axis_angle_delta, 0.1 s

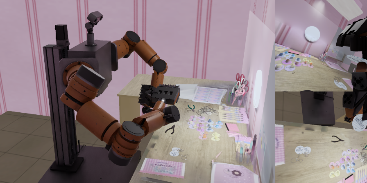R 467 -88 206, -14 37 -92, -73 -66 -16, 73, tips -96 -69 153, -118 -143 154, -95 -163 152, -37 -90 44, -19 -109 35. L 454 -67 196, 84 -54 -9, -15 -37 92, 0, tips -101 86 136, -84 95 132, -44 81 110, -37 91 42, -18 109 35. Base. Camera 583 -1640 856, -15 93 -34, 99 16 0

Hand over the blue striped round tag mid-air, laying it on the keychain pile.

right position: 0.2 0.3 -0.6; rotation: 0.03 -1.00 -0.08 0.5; gripper: 7.2; thumb: 0.0 0.0 0.0; index: -0.1 -0.1 0.0; middle: 0.0 0.0 0.0; ring: 0.0 0.0 -0.1; little: 0.0 0.0 -0.1
left position: 0.0 0.0 0.0; gripper: 0.0; thumb: 0.0 0.0 0.0; index: 0.0 0.0 0.1; middle: 0.0 0.0 0.0; ring: 0.0 0.0 0.0; little: 0.0 0.0 0.0
base: 0.0 0.0 0.0
